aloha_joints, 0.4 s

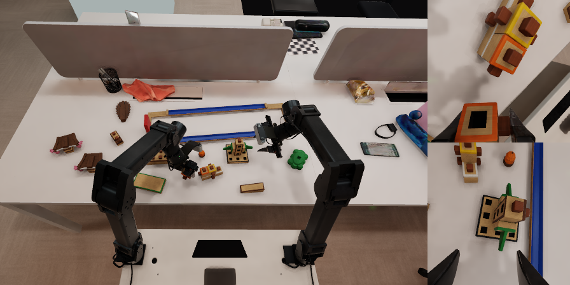R joints 6 111 98 -67 -38 -96, 389 -154 144, 5 63 -77, 96 18 21, 53. L joints -19 105 81 -68 22 15, 282 123 85, -18 -36 -92, -55 -74 39, 42. Camera -93 41 915, 53 -2 -85, 0 -100 2
[-0.337, 1.825, 1.417, -1.180, 0.391, 0.267, 0.48, 0.109, 1.939, 1.718, -1.175, -0.664, -1.667, 0.61]

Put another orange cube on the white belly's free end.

[-0.288, 1.849, 1.460, -1.227, 0.502, -0.014, 0.00, 0.202, 1.749, 1.514, -0.988, -0.566, -1.820, 0.61]
